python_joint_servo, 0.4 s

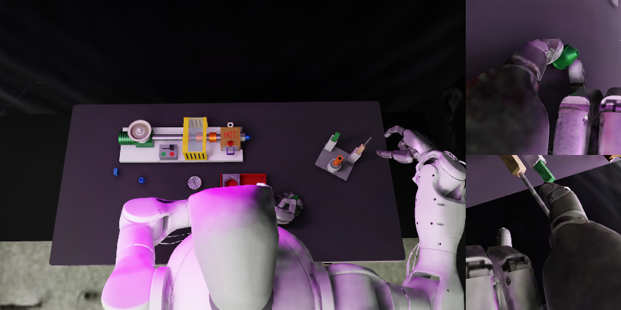R joints -4 -55 114 91 -100 35 0, 436 -474 193, 26 44 -86, -84 54 2, 54, tips -55 -62 202, -52 -126 202, -28 -77 98, -6 -78 91, 12 -85 82. L joints 57 -13 -10 78 125 -23 -5, 316 -209 18, 66 -69 -32, -71 -70 6, 16, tips -44 84 193, -44 109 193, -26 79 99, -6 81 93, 13 87 83. Camera 22 17 1262, 35 -1 -94, -3 -100 0
right.servo_j([-0.069, -0.959, 1.984, 1.593, -1.754, 0.607, 0.005])
right.gripper.move(0.054)
right.move_thumb(-0.055, -0.062, 0.202)
right.move_index(-0.052, -0.126, 0.202)
right.move_middle(-0.028, -0.077, 0.098)
right.move_ring(-0.006, -0.078, 0.091)
right.move_little(0.012, -0.085, 0.082)
left.servo_j([0.990, -0.227, -0.177, 1.367, 2.189, -0.400, -0.092])
left.gripper.move(0.016)
left.move_thumb(-0.044, 0.084, 0.193)
left.move_index(-0.044, 0.109, 0.193)
left.move_middle(-0.026, 0.079, 0.099)
left.move_ring(-0.006, 0.081, 0.093)
left.move_little(0.013, 0.087, 0.083)

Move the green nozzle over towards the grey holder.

right.gripper.move(0.056)
left.servo_j([0.995, -0.232, -0.173, 1.380, 2.195, -0.400, -0.084])
left.gripper.move(0.029)
left.move_thumb(-0.045, 0.081, 0.195)
left.move_index(-0.045, 0.110, 0.194)
